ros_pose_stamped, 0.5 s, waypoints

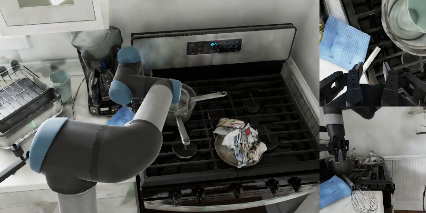R 582 122 157, 2 -10 -99, 0 -99 10, 40. Camera -186 -107 1103, 64 13 -76, 20 -98 0
pose: {position: {x: 0.5820, y: 0.1220, z: 0.1573}, orientation: {x: 0.999, y: 0.002, z: 0.012, w: 0.050}}
gripper: {position: 0.0399}

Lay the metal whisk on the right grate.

pose: {position: {x: 0.5272, y: 0.1428, z: 0.1130}, orientation: {x: 0.973, y: -0.231, z: 0.004, w: 0.008}}
gripper: {position: 0.0404}
